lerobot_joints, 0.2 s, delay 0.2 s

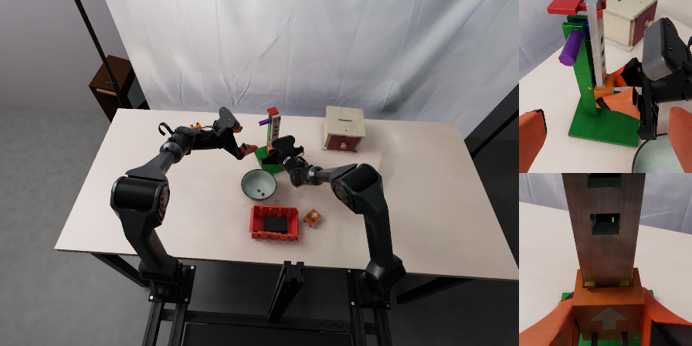R joints 35 127 -67 19 -32 -12, 482 -10 88, 84 36 -41, 39 -92 -1, 39. L joints -9 99 -63 -77 44 104, 412 94 215, 47 -73 -50, -84 -54 1, 90. Camera -193 48 943, 54 0 -84, 2 -100 2
{"right_j1.pos": 35.2, "right_j2.pos": 126.8, "right_j3.pos": -66.6, "right_j4.pos": 19.1, "right_j5.pos": -31.5, "right_j6.pos": -12.3, "right_grip.pos": 39, "left_j1.pos": -8.8, "left_j2.pos": 99.3, "left_j3.pos": -63.4, "left_j4.pos": -77.3, "left_j5.pos": 44.0, "left_j6.pos": 104.2, "left_grip.pos": 90}

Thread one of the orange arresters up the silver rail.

{"right_j1.pos": 35.1, "right_j2.pos": 123.8, "right_j3.pos": -66.3, "right_j4.pos": 19.6, "right_j5.pos": -29.7, "right_j6.pos": -13.8, "right_grip.pos": 0, "left_j1.pos": -8.8, "left_j2.pos": 99.3, "left_j3.pos": -63.4, "left_j4.pos": -77.3, "left_j5.pos": 44.0, "left_j6.pos": 104.2, "left_grip.pos": 90}
